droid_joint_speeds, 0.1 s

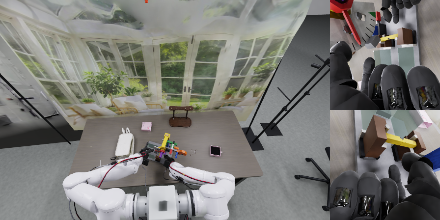R joints -62 -54 12 -105 100 -16 -61, 407 -23 64, 88 47 -3, 1 4 100, 17, tips -13 -138 204, -3 -154 195, -10 -118 108, 4 -116 106, 15 -113 97. L joints 40 -29 -7 -128 -90 26 57, 400 75 195, 44 -88 -16, 41 35 -84, 31, tips -18 137 199, -6 165 187, -8 128 111, 4 125 96, 20 119 86. Camera -103 -8 1268, 65 -3 -76, -5 -100 -1

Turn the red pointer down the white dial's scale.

[0.00, 0.00, 0.00, 0.00, 0.00, 0.00, 0.00, 0.80, 0.000, 0.000, 0.000, 0.000, 0.000, 0.000, 0.000, 0.000, 0.000, 0.000, 0.000, 0.000, 0.000, 0.000, 0.000, -0.01, -0.14, 0.00, 0.08, -0.03, 0.02, 0.06, 0.68, 0.000, 0.000, 0.000, 0.000, 0.000, 0.000, 0.000, 0.000, 0.000, 0.000, 0.000, 0.000, 0.000, 0.000, 0.000]
